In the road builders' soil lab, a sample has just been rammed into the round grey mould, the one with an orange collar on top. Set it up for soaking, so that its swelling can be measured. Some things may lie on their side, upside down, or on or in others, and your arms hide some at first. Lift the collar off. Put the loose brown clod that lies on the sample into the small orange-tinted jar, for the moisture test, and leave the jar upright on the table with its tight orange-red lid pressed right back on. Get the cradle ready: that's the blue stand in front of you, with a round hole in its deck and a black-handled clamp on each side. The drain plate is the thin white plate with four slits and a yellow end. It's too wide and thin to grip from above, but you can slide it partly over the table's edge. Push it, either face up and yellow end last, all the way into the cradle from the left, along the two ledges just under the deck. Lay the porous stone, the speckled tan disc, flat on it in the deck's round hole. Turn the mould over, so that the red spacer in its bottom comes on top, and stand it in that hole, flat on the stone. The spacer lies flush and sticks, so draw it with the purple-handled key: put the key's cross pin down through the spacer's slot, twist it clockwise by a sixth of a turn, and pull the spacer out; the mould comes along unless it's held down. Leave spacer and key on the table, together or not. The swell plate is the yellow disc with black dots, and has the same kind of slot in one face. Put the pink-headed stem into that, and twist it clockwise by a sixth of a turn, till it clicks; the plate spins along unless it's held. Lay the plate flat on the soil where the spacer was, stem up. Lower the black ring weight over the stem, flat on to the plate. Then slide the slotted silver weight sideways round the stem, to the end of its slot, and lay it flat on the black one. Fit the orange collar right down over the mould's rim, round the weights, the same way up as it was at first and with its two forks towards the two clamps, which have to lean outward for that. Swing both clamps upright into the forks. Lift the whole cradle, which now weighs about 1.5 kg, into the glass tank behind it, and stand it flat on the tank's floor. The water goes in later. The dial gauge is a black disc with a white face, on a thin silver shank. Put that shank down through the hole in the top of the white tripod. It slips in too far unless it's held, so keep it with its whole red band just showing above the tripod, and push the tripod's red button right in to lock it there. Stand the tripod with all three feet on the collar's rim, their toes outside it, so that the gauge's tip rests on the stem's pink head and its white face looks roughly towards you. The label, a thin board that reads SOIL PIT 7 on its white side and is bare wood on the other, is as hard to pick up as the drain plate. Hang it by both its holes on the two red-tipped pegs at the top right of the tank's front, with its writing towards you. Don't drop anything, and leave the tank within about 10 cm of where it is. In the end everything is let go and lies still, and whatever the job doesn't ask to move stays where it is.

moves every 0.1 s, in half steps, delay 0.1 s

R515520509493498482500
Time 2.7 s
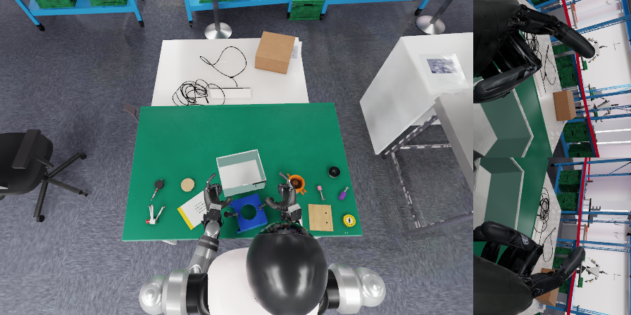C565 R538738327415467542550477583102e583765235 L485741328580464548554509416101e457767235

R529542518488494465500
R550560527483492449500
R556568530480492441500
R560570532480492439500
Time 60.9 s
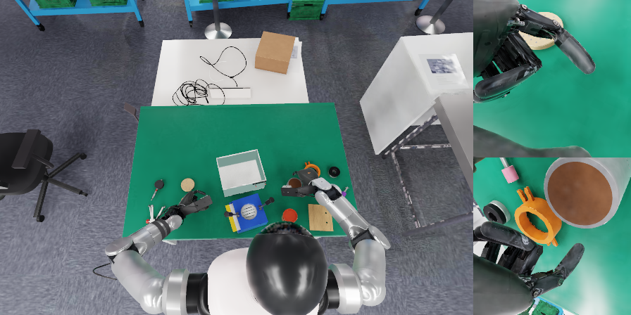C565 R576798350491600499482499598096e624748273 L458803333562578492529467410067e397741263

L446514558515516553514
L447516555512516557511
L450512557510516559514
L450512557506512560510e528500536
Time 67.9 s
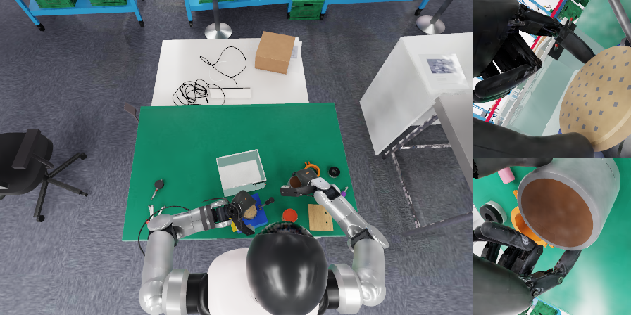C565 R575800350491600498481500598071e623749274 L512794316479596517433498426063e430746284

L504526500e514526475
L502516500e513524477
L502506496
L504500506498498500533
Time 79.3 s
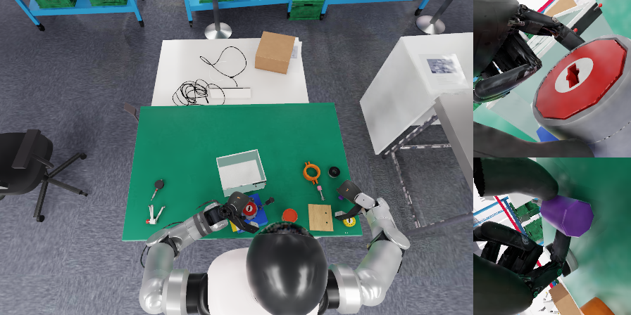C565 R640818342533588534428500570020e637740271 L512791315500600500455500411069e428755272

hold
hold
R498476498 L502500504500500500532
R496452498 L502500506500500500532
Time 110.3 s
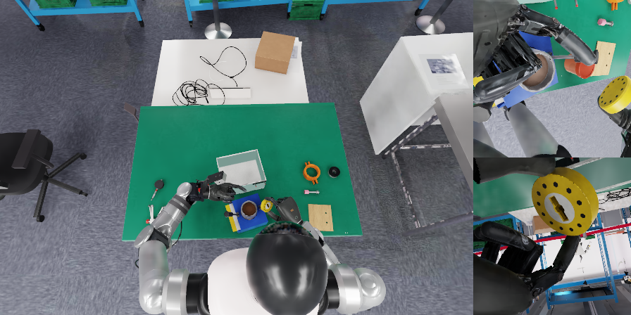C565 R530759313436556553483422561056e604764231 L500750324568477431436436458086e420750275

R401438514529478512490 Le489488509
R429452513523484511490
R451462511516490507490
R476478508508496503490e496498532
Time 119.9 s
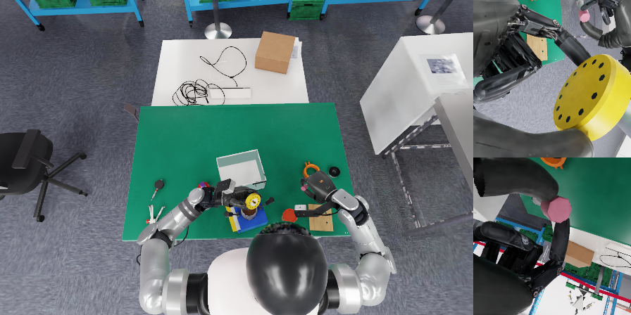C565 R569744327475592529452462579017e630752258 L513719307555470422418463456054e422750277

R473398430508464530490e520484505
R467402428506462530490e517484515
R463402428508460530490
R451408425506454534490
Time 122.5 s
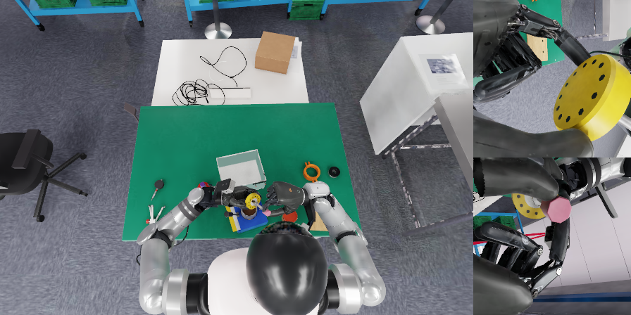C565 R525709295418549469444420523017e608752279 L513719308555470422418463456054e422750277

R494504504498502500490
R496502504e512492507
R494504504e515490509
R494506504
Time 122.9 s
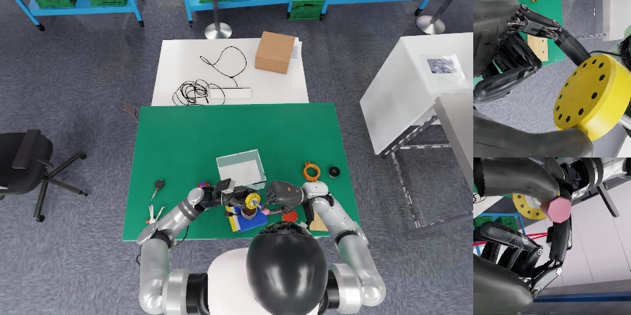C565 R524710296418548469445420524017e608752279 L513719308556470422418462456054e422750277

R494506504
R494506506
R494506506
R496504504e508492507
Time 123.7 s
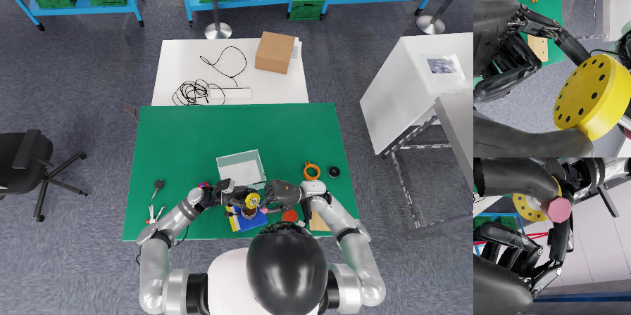C565 R523711298418548469445420524017e610751280 L513719308556470423418462456054e422750277

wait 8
R500502500492506506490 L502502498502498496490
R500502500485514515490 L502502498506496494490
R500504500481518519490 L500502498506494494490
R498502500481518519490 L500502498506494494490
R498502500481518519490 L500500498505494492490
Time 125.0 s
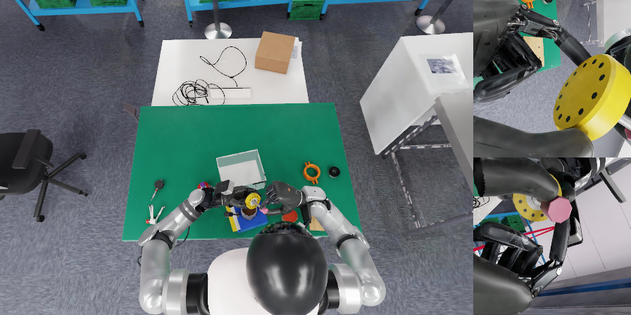C565 R523711297411536473456418536017e609755273 L513720308557470423419467452054e423751276

R498502502479518521490 L500502500505494492490
R500504502479518521490e493524446 L500502500506494494490
R500504500479518519490e491520446 L502502500506494494490
R498504500481518517490 L502504498508494494490
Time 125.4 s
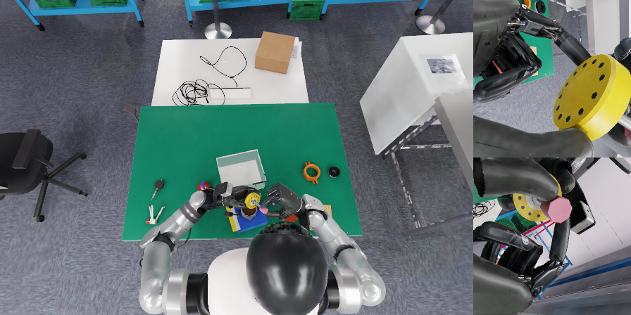C565 R523710297404519481474418551017e606761262 L513719308559471425419474447054e425753274

R498504500479518519490 L500502500506494494490
R498502500479518521490 L500502500506494494490
R498502500479518519490 L500502500506496494490
R498504500479518519490 L500502500504496494490
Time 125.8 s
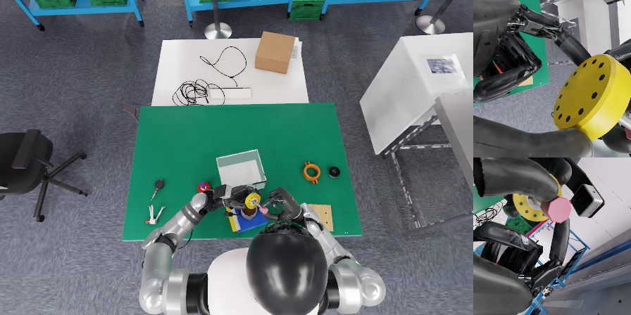C565 R523710297400503492493423564017e602764251 L513719308561471426420481442054e426754273

R498504500479516521490 L500502498504496496490
R498504500481514517490 L500504498504496496490
R498502500485514515490 L500502500504496496490
R498502500491508509490
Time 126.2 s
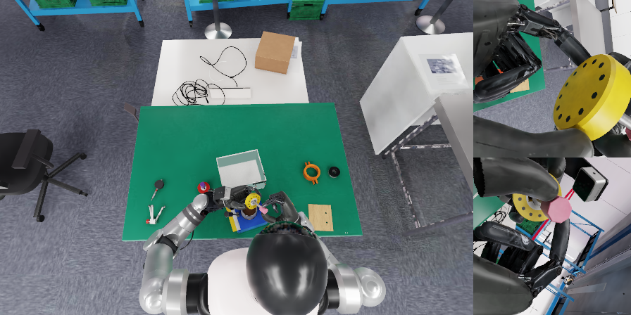C565 R523710297401489503510432572017e596766241 L513720308562471427421486440054e427755272

R498502502494502502490
R498504502
hold
hold
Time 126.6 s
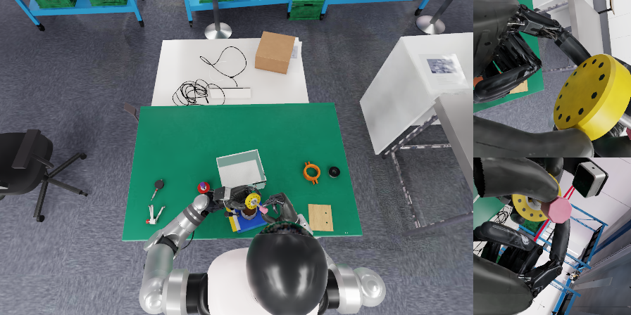C565 R523710297401487506513434574017e594766238 L513720308562471427422486439054e428756271

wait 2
L502502502500498500533
L504502504500500500533
L504500504500500500525
R502496498 L500502504500498500505
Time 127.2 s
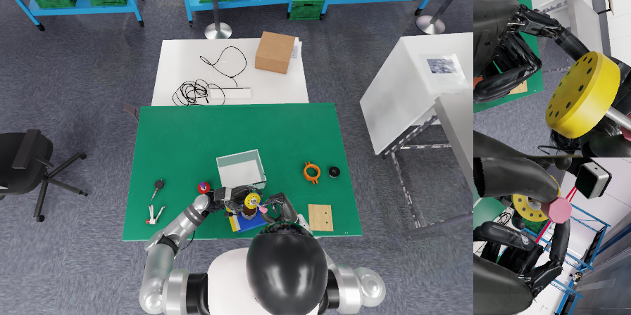C565 R523711298401487506513435575017e594766238 L514720307562471427422487439076e428756271

R502496498 L483510521
L468516538
L454542539503490518500
L450562525508482534500
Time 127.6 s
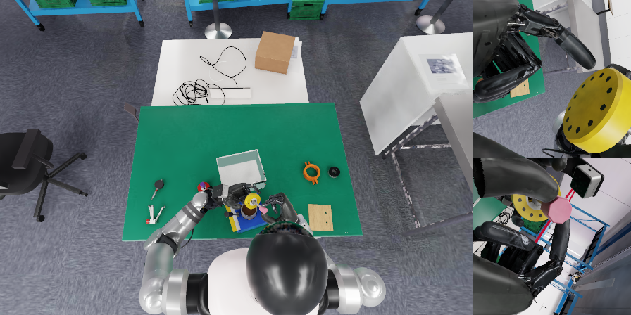C565 R523711298401487506513435575017e594766238 L511722311563473427422486439077e426754272

L446580509511476545500
L446588499513474551500
R495532510493488486490 L445592493513474553500
R489562521486478471490 L447590493511474553500
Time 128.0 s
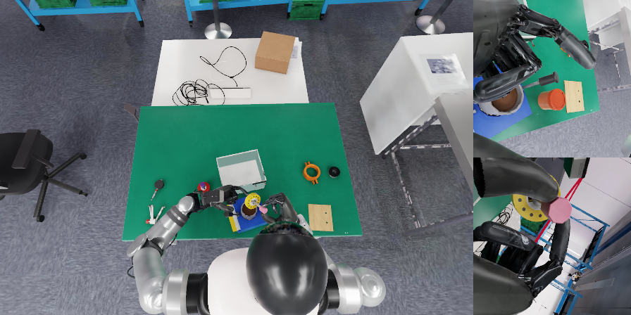C565 R523711298401489504511435576017e595766239 L501738312578503437441470425077e412751266

R488592533483470457490 L451584493511476549500
R486606537481464451490 L453578493511478545500
R487612543479464447490 L466558494508482534500
R487608543479464447490 L476540496503488522500
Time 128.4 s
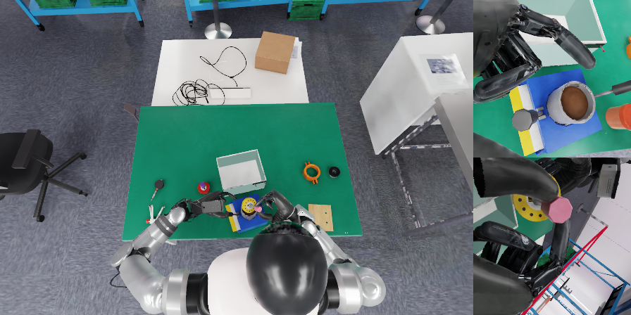C565 R519731303404517479474450582017e604764251 L492755311580535452466462414077e402748258

R485608541479462447490 L486520497501494510500
R485608543479462447490 L492508501
R485602541479464451490 L496504502
R483594541481466453490 L496504502
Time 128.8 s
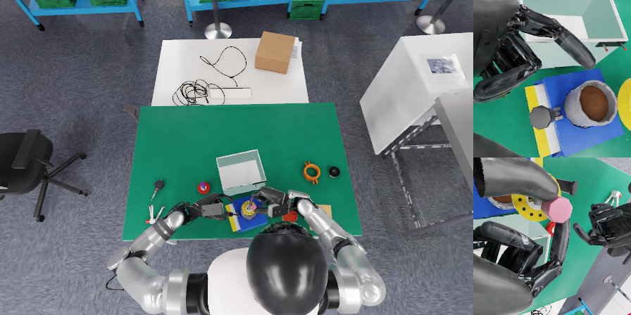C565 R516754310426544449437481575017e606758269 L491758310579541455471461413077e400747256

R486566531486474467490 L496502502
R490544525490484477490 L496502502
R495522512495492488490 L496502502
R496504506
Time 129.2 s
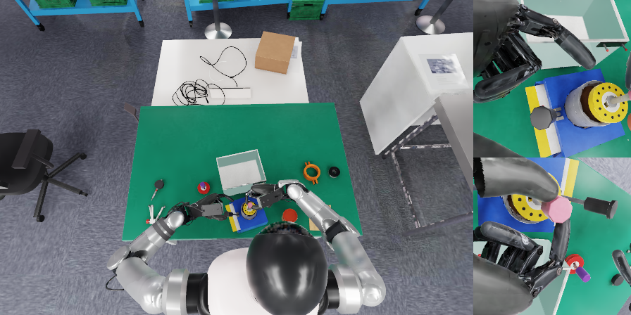C565 R514767315446552433424503565017e600752282 L490758310579541456472461413077e400747256

hold
hold
hold
R502512502500496502490
R502524504498492504490
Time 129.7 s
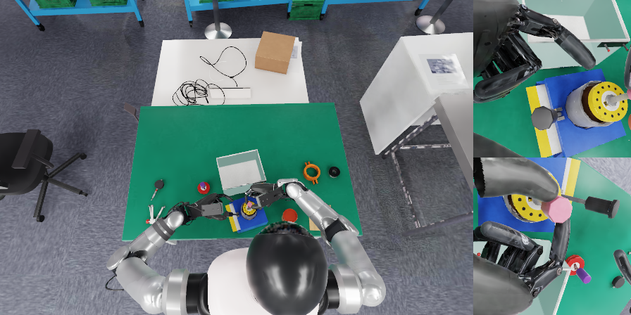C565 R514768315447552433423504563017e599751284 L490758310579541456472460413077e399747256

R502528506
R500524504
R500522502
R498520502
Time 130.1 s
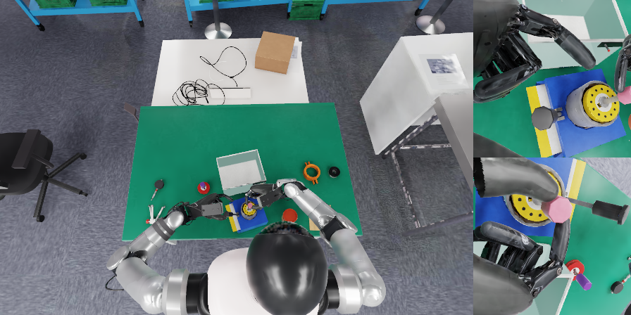C565 R515773316448550431421503561017e598750285 L490758310579541456472460413077e399747256

R498512502
hold
hold
hold
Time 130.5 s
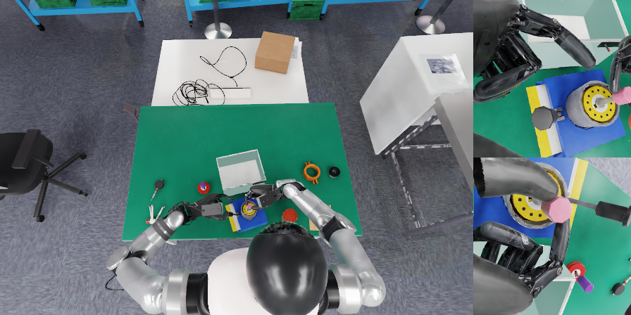C565 R514775316448550431421503561017e597750285 L490758310579541456472460413077e399747256

R498502502500500500531
R496502504500500500531
R496502502500500498522
R498498502500500500506
R502470502
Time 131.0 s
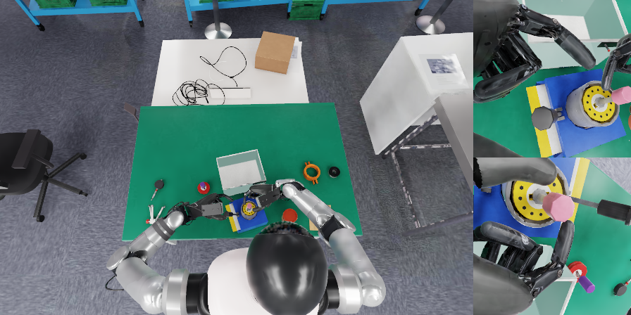C565 R514775317449551431421504561039e597750286 L490758310580541456472460413077e399747256

R504446502
R541436517502516496506
R576442533503530488506
R605460541503538484509
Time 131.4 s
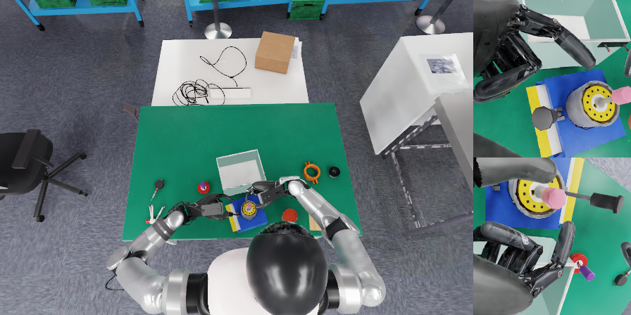C565 R518765319445552435426506567042e602750284 L490758310580541456472460413077e399747256

R611474543503542482508
R617494545501544480510
R617506547501544480508
R615522545503544480510
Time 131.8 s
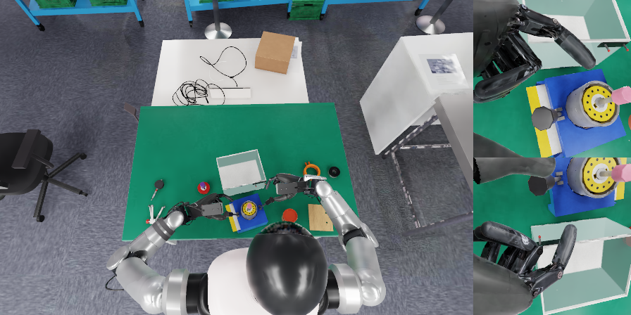C565 R541761329436562454451513586051e617750276 L490758310580541456472460413077e399747256

R613530543503542482508
R611542541501540482509
R609548541501540482507
R605556539501540482509
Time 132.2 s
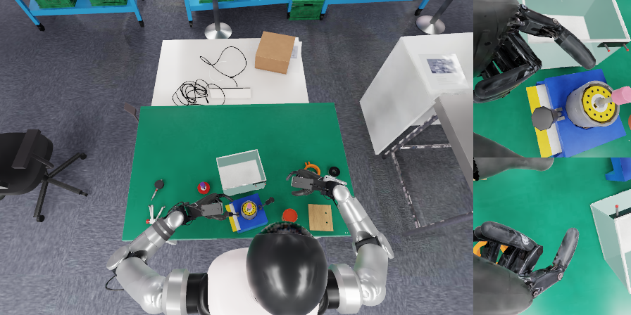C565 R563767339434571476481516597060e628749268 L490758310580541456472460413077e399747256

R605560539499540482508
R601562538499540484509e523492479
R601564540501540484507e515494485
R600568536501536482509
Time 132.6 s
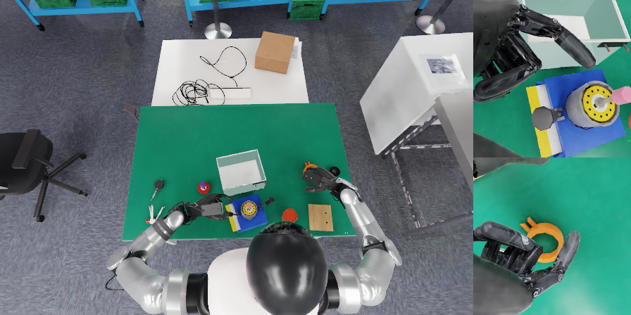C565 R584779348439579496512515598068e632748263 L490758310580541456472460413077e399747256

R596566536499536482507
R597564538499538484509
R595562540501538486507
R597556544503538484509
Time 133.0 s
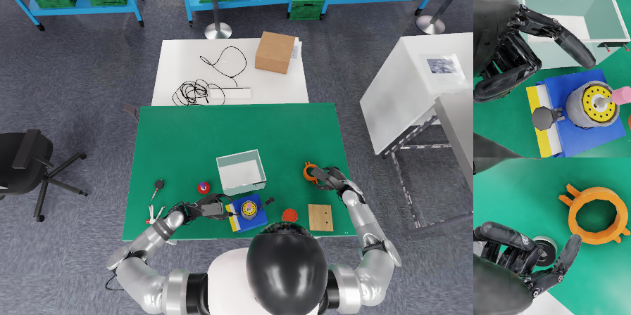C565 R605793356452587511540511591076e631749263 L490758310580541456472460413077e399747256

R597554544503540484507
R589546542501538486507
R583540541501534486506
R560524534501524490500
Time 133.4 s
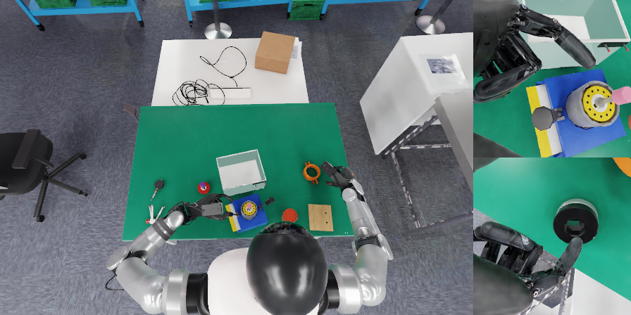C565 R625804364468592523565503576084e626749269 L490758310580541456472460413077e399747256

R542514523502518494500
R519504513502510498500
R502500504
R498500502
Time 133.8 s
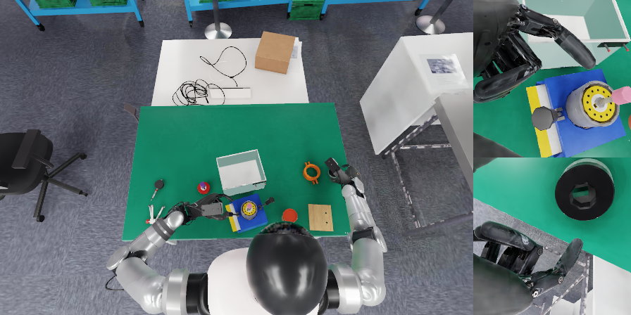C565 R633807368475593527573500569085e623748275 L490758310580541456472460413077e399747256

hold
hold
hold
hold
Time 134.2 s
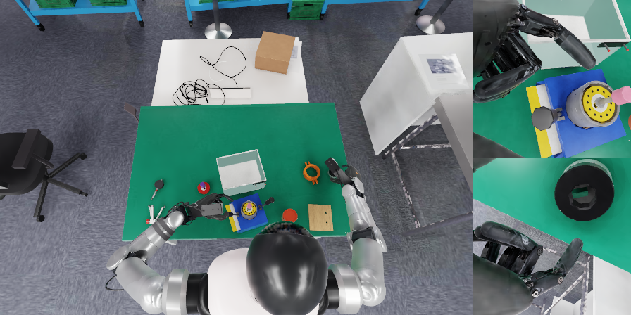C565 R633807368474593527573500569085e622748276 L490758311580541456472460413077e399747256

R494514506
R491532513
R487538515
R487534515
R491518511500500500460
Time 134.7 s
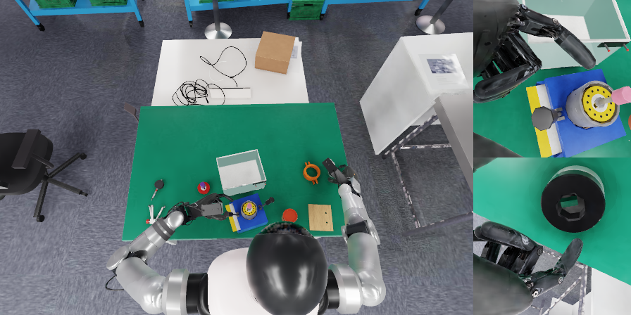C565 R632813370474593528573500569085e617746282 L490758311580541456472460413077e399747256

R494502506500500500460
R500498502500500500460
R502500498500500500460
R500500498500498500460
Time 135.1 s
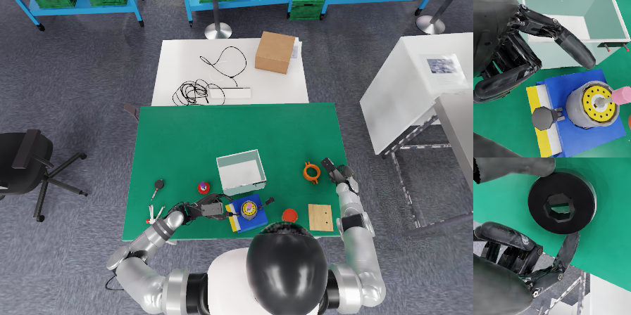C565 R630814371474592528573500569055e613743288 L490758311580541456472460413077e399747256

R504504496498500498460
R502502498
hold
hold
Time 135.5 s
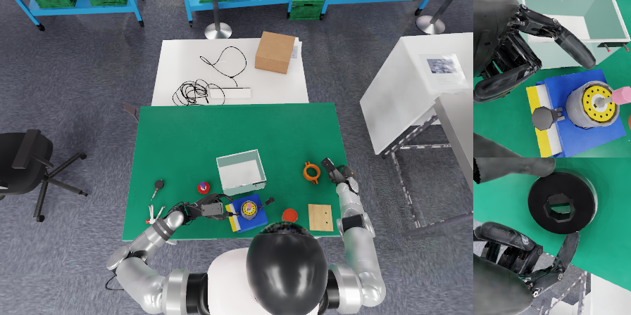C565 R631814371475593527573500568055e613744287 L490758311580541456472460413077e399747256

hold
hold
hold
R500476500
R498452498500498500490
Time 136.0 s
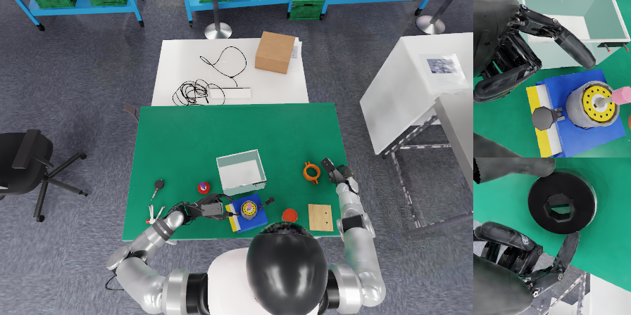C565 R630813371475593527573500569055e614744285 L490758311580541456472460413078e399747256

R469446478502482500490
R436450464500468500490
R413450453500458502490
R407446452500454502490
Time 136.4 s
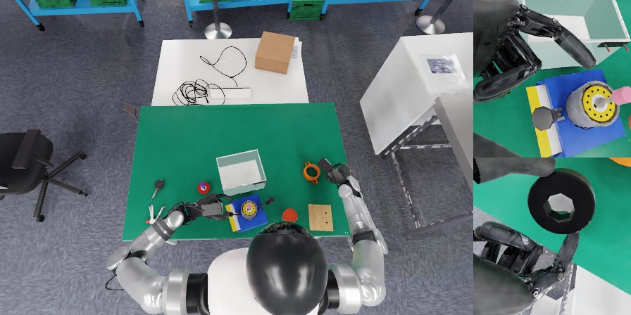C565 R621802367470593523561500579055e624749272 L490758311580541456472460413078e399747256

R405444450500454500490
R405440452502456500490
R407436454502456500490
R409436456500456500490
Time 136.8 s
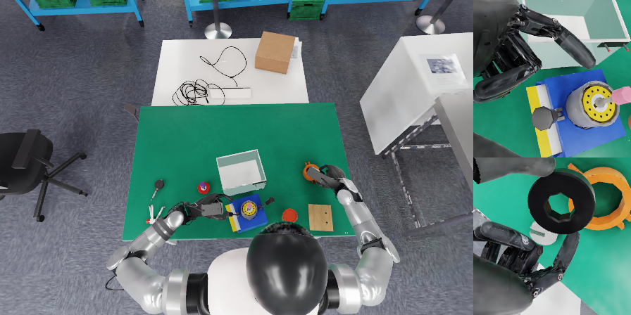C565 R601790357463592512532501595055e631748265 L490758311580541456472460413078e399747256

R409434458500456500490
R407430460502458502490
R405428460504456502490e493496518
R405432460502456500490e486498527
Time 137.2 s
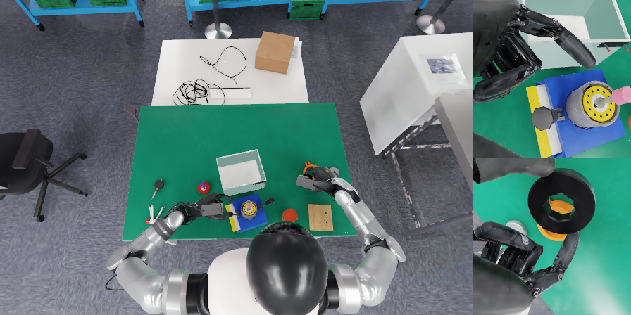C565 R581778347461592499500502600055e634746266 L490758311580541456472460413078e399747256

R399434462502456502490
R397436460504454504490
R395442457504452504490
R391446457502452502490
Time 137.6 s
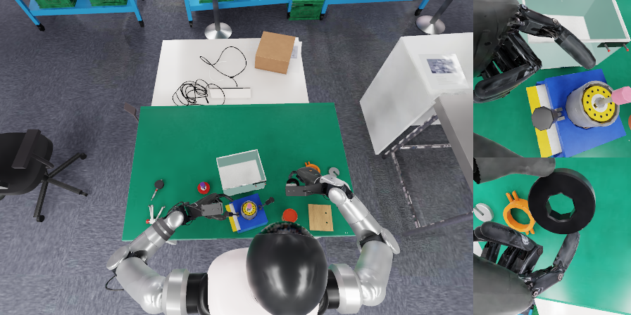C565 R561766337463592486468501595055e629745273 L490758311580541456472460413078e399747256

R387458455502450502490
R385466453502450504490
R387486453500450504490
R385498453502448502490
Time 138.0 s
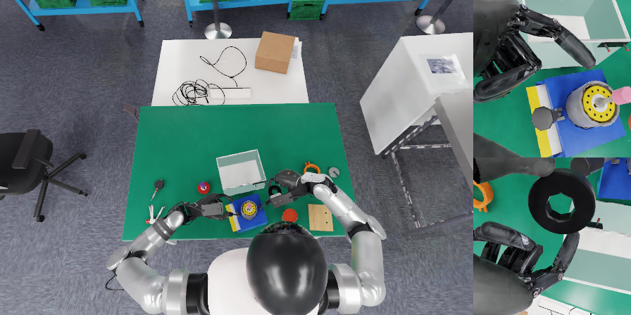C565 R539760327469592474436500577055e619744284 L490758311580541456472460413078e399747256

R393514455502452502490
R401522458500458502490
R430522470500470500490
R451516481502478502490
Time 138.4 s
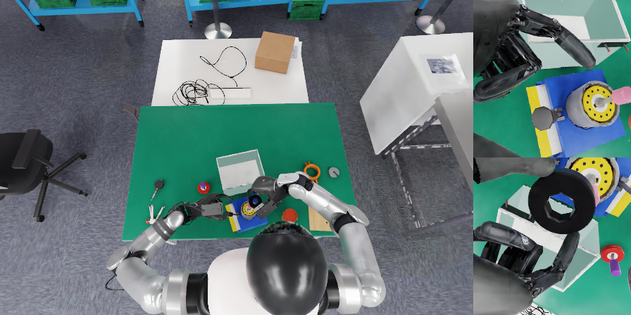C565 R519764318478591465415500553055e606742292 L490758311580541456472460413078e399747256

R476508494502490502490
R492500499
R498496504
R498496504
